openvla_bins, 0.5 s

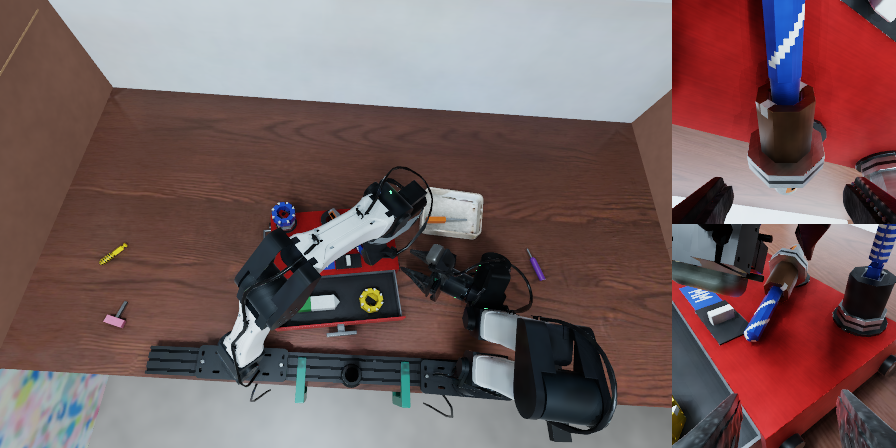R 173 88 865, -81 -39 44, 55 -78 31, 45. L 29 1 880, -35 1 94, -77 56 -30, 47. Camera 931, 1 -38 -92

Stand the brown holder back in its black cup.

128 128 128 128 128 128 114 128 128 128 128 128 128 126
